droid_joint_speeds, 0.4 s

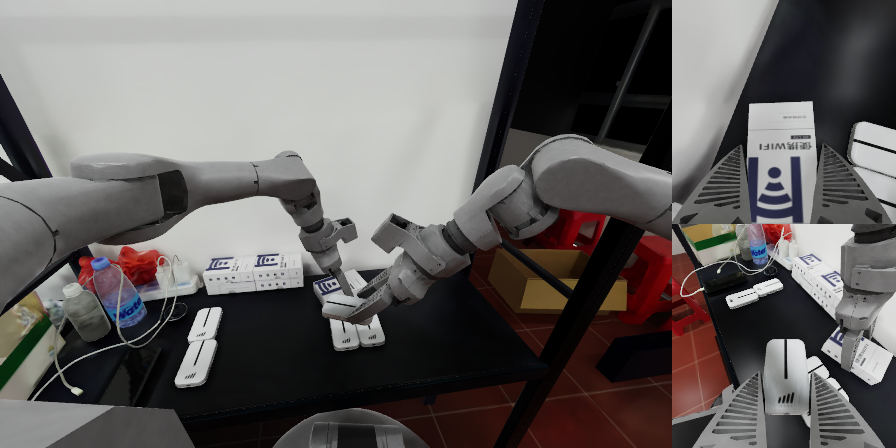R joints -26 -63 -54 -135 77 -67 10, 177 3 151, 20 59 -78, 95 -33 0, 61. L joints 1 27 92 -73 -56 59 -28, 381 44 30, 21 -27 -94, -88 -48 -5, 99. Base. Camera -241 27 557, 89 4 -46, 5 -100 -1

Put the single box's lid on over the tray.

[0.00, 0.00, 0.00, 0.00, 0.00, 0.00, 0.00, 0.54, 0.00, 0.00, -0.01, -0.01, 0.00, 0.00, 0.00, 0.26, 0.001, -0.001, -0.001]
